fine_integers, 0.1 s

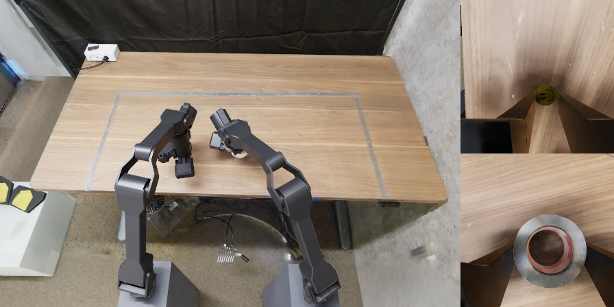R 466 -27 32, 41 -13 -90, -25 -97 2, 62. L 400 163 32, -3 1 -100, 98 18 -3, 18. Camera -92 -12 917, 52 2 -86, 2 -100 -1
46638,-2727,3156,29680,-3758,6656,6215,40034,16339,3229,-19917,-23890,167,1816

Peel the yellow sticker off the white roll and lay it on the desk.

46639,-2734,2755,29670,-3809,6657,2141,40009,16371,2749,-19917,-23889,157,574
